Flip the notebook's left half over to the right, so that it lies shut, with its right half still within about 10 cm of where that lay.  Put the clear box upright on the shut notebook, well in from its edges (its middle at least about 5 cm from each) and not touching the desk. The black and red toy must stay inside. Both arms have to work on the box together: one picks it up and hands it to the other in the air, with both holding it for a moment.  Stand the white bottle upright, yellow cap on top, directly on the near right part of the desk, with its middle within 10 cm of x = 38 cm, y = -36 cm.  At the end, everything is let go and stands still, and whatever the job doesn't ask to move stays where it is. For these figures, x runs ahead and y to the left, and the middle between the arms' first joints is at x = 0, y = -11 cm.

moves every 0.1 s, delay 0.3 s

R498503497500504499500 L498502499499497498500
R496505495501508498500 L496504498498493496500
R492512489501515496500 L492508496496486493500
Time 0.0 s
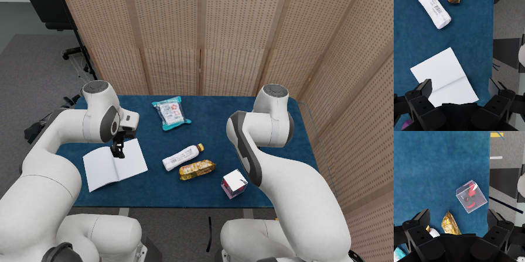C556 R556707365499600499494499400085e551621248 L431707368501600498495498400085e425622251

R489518484502521494500 L490511493494480489500
R487523480502524493500 L488515491493477487500
R487525477503526492500 L488518491491475486500
R488526477504527492500 L489520491491475485500
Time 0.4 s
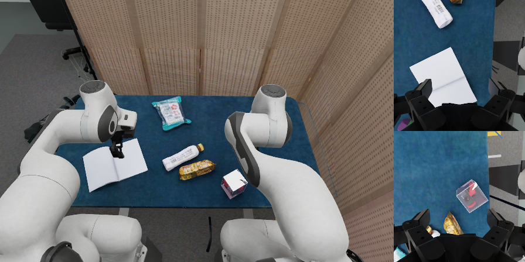C556 R555708365501600499485499401085e550622247 L430707368504600498501498400085e425622251

R489526478505528493500 L490521491490475485500
R491527480505528493500 L490521492490475485500
R492528481505528493500 L491520492490475485500
R494529483505527493500 L491520492491475485500
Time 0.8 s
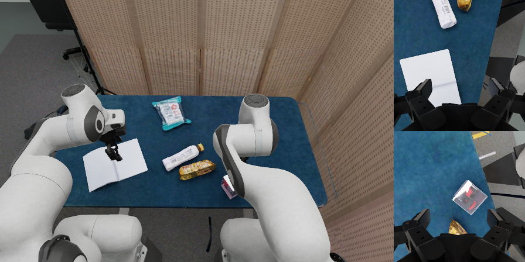C556 R551714360509600498461502408085e545623245 L425711366518598495523491403085e426621253

R494530485504527493500 L491519492491475485500
R496531486504527494500 L491520493491474485500
R497531488504528494500 L492520493491474485500
R498537490504526494500 L492520494491474486500
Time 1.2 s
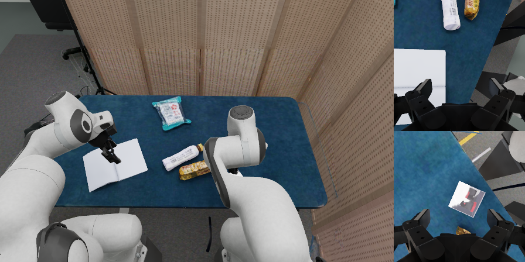C556 R548722356517598498438509422085e540625243 L422715364532594495543480412085e426620255

R497542491503524494500 L492521495491475486500
R497550493501517497500 L492521496491475486500
R496556494499511499500 L491522497491475486500
R496545496498507501500 L494518498493481489500
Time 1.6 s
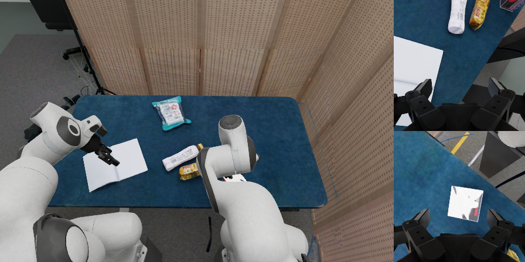C556 R547730353524597497421518441085e536625244 L419719362546589498559467426085e426619258

R495537497497505503500 L494518498493481489500
R495530498498503503500 L494519498493479489500
R495523499499502503500 L493521498493477487500
R496519498 L492523497492475486500
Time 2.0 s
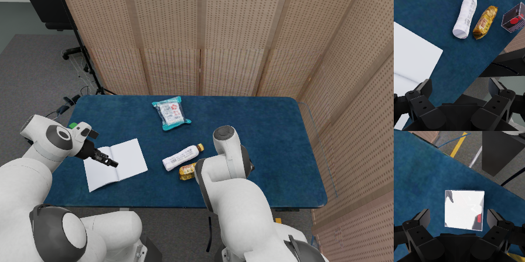C556 R547742352528596496416522450085e533623250 L416723361556582503569455443085e425618261

R497515496 L491524497492475486500
R497511496 L491524497491474486500
R498509496 L492524497491474486500
R498508497 L492524497491474486500
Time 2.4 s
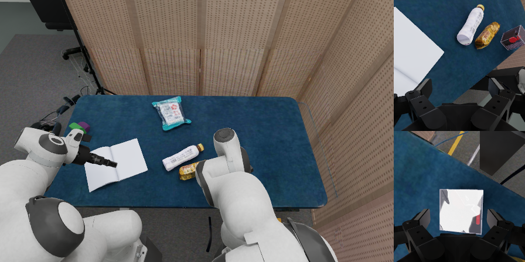C556 R546747353526596496416521450085e533621256 L414727360564576512573444460085e424617264

R497508497 L492524497491475486500
R498508497 L493524497491475486500
R498508497 L493525497491475486500
R498508497 L493525497491474486500
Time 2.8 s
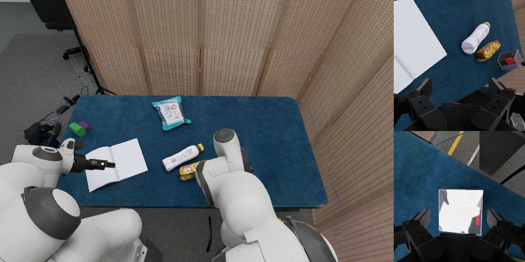C556 R546747352526596496416521450085e533620256 L411733360570568523572433482085e422616268

R498508497 L493526497491474486500
R497508497 L493526497491475485500
R497508497 L494526497491475485500
R497506497 L494526497491475485500
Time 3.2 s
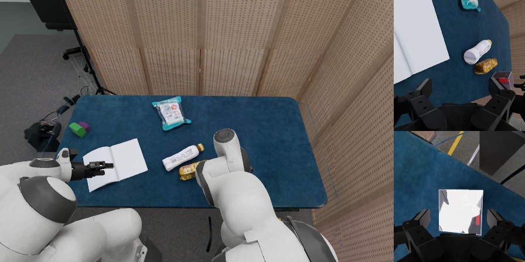C556 R546747353526596496416521450085e533620256 L409738359571560536564423503085e420615273

R498505498e495500505 L494527497490475486500
R498503499e495500503 L494527497490475486500
R499503499 L494527497490475486500
L495527496491475486500
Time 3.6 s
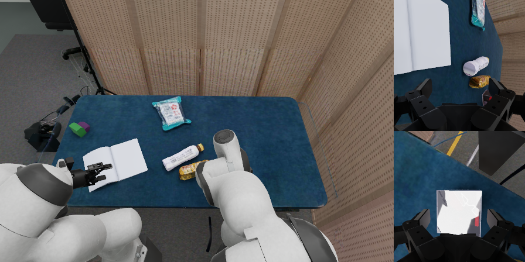C556 R546748352526596495415520451085e533620257 L407743360569553550549416522085e417615279

L495528496491475486500
L496528496491475485500
L496531496491477486500
L497532497492480487500
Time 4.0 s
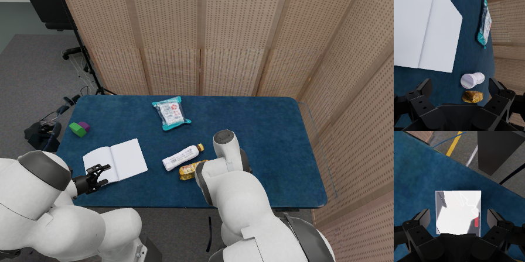C556 R546749352526596495415520452085e532620258 L405749360561548562530413538085e414615286

L498527497494486490500
L499526498496491494500
L499524499498495497500
L498522501499498499500
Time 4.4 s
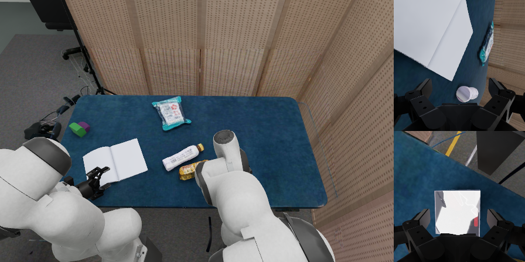C556 R546749352525597495414520452085e532620258 L404756360552546572509413549085e411616295

L498521502
L498520503499500499500
L498519503
L499519503
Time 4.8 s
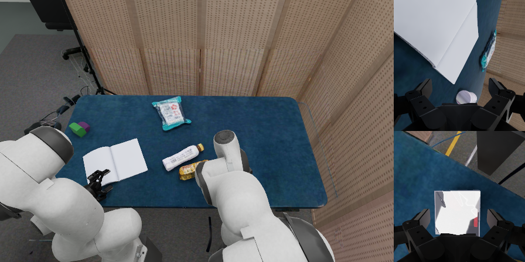C556 R546749352525597495415520451085e532620258 L404760359549545575502414551085e408618304

L499519502
L499516502e491512524
L499513501e493509518
L499510501
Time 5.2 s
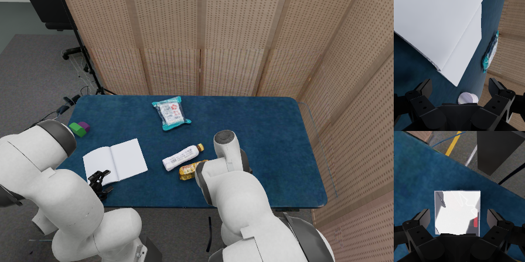C556 R546749352525597495415519451085e532620258 L403764360549545574501414551085e406621311

L498507501
L498506501
L498506501
L498506501
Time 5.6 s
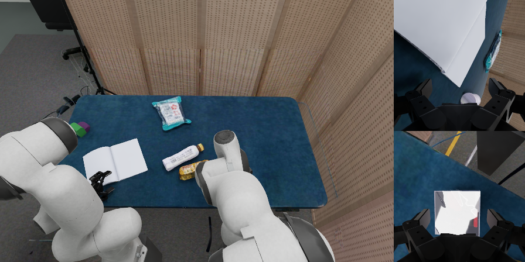C556 R546749352525597495415519451085e532620258 L404766360550546573501415552085e405622314

L499506501
L499506501
L499506500
L499506500
L499506500
L499506500
L499506500
L499505500
L499505500
L499503501
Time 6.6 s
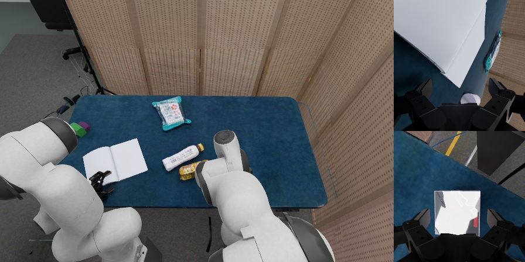C556 R546749352525597495415519451085e532620258 L403766360550545574501414552085e405623315

hold
hold
hold
hold
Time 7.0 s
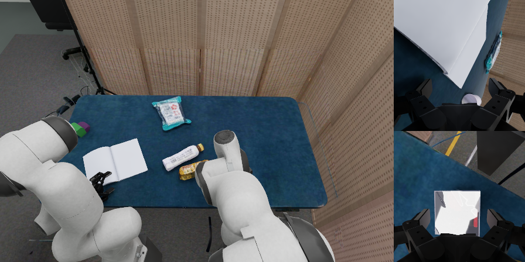C556 R546749352525597495415519451085e532620258 L403767360550545574501414552085e404624317

R500499501 L499500501
R500500502 L498500502
R501500503 L496501503
R502500504 L494502504
R502502504 L493503505
R501504504 L493503505
R501505503 L493503505
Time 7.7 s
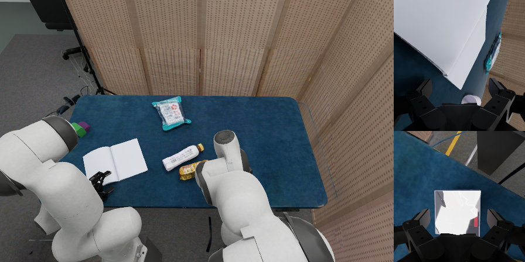C556 R546749352525597495415519451085e532620258 L403767361549545574501414551085e404624317

R501506502 L493502505
R501507502 L493501506
R501507502 L493501506
R501507501 L493500507
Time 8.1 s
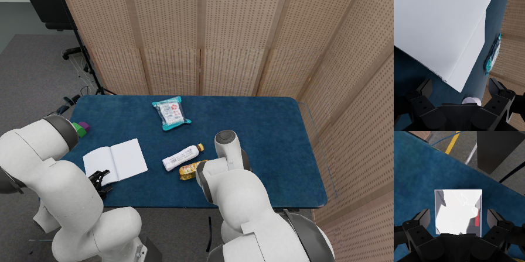C556 R546750352524597495414519452085e532620260 L401768362549545574502414551085e403625319

R502507501 L494499508
R502506501 L496497508500501501500
R503506501 L498495507501502503500
R503505501 L502492505504505507500
